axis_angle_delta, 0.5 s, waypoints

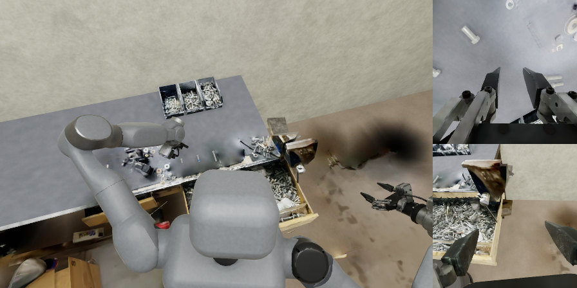R 304 -565 233, 69 41 -59, 51 -86 0, 88. L 533 254 58, 31 11 -94, 29 94 20, 30. Camera -120 31 1181, 52 1 -85, 6 -100 2

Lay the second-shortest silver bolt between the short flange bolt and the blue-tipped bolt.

left position: 5.3 3.9 0.5; rotation: 0.27 0.20 -0.94 32.1; gripper: 3.1
